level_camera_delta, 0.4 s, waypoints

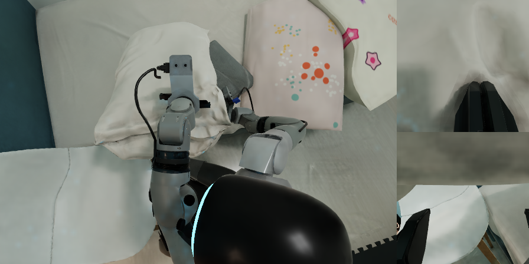R -2 618 259, -99 -14 -2, -9 47 88, 78. L -29 477 270, 5 67 74, 100 -8 1, 0. Camera 1261, 0 95 30, 100 0 0

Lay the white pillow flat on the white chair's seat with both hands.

R501501500500500500501 L503506499501501499500
